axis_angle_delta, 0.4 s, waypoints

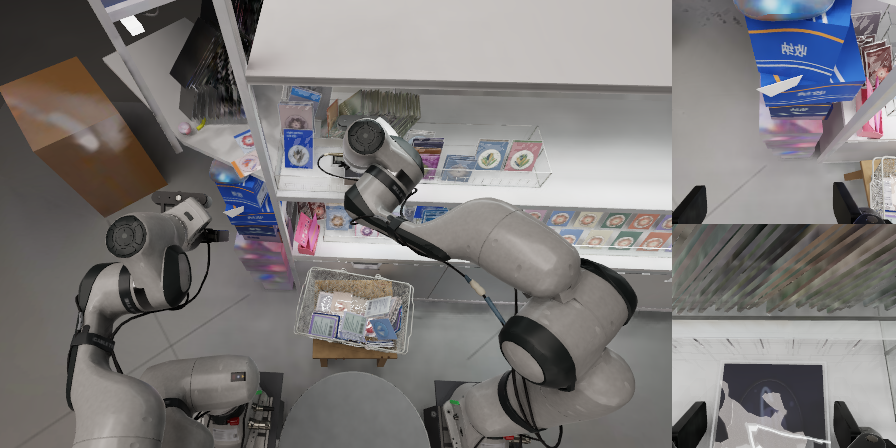R 574 14 555, 50 0 -86, 0 -100 0, 89. L 350 405 535, 48 1 -88, -1 -100 -1, 89. Camera -84 42 1379, 49 3 -87, 5 -100 -1

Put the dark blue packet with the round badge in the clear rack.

right position: -6.5 0.4 8.7; rotation: -0.06 -0.98 -0.19 5.9
left gripper: 8.9
